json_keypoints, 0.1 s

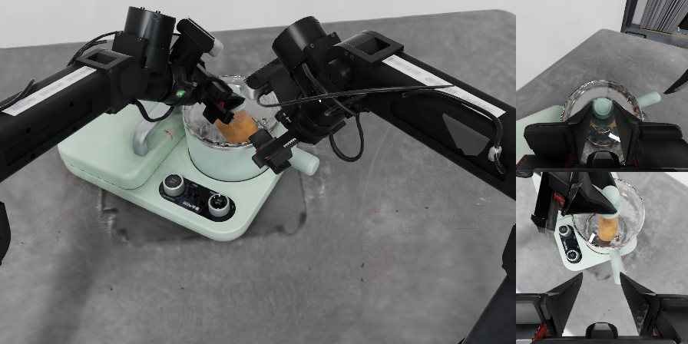R 341 -104 174, 33 25 -91, 59 -81 0, 63. L 458 -37 178, 39 -69 -60, -86 -51 3, 30. Camera -152 -9 763, 61 -7 -79, -11 -99 0
{"right": {"points": [301.0, -134.1, 283.6, 316.4, -70.7, 174.6, 365.5, -137.7, 174.2]}, "left": {"points": [410.9, 46.6, 250.2, 436.1, -49.6, 178.4, 479.5, -24.0, 177.1]}}

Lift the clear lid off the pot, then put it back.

{"right": {"points": [301.0, -134.1, 283.5, 316.2, -70.6, 174.6, 365.6, -137.9, 174.1]}, "left": {"points": [403.6, 68.8, 286.7, 443.3, -20.4, 216.3, 460.5, -10.3, 216.0]}}
